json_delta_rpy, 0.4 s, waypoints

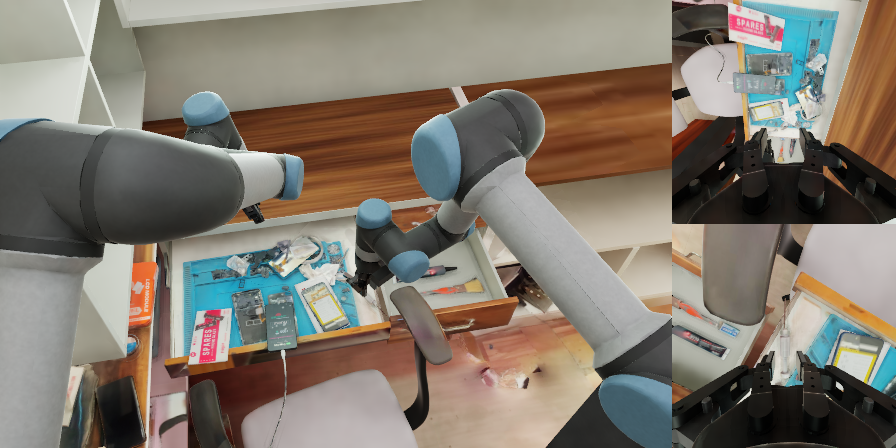R 580 -160 235, 0 0 -100, -29 96 0, 28. L 685 75 532, -3 -21 -98, 99 -14 0, 42. Camera -119 229 1431, 59 -25 -77, -39 -92 0

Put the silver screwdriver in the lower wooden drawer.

{"right": {"position": {"x": -0.8, "y": -1.8, "z": -18.0}, "rotation": {"roll": -0.1, "pitch": 0.2, "yaw": -0.7}, "grip": 0.33}, "left": {"position": {"x": 0.0, "y": -0.6, "z": -0.2}, "rotation": {"roll": 0.0, "pitch": -0.2, "yaw": -0.3}}}
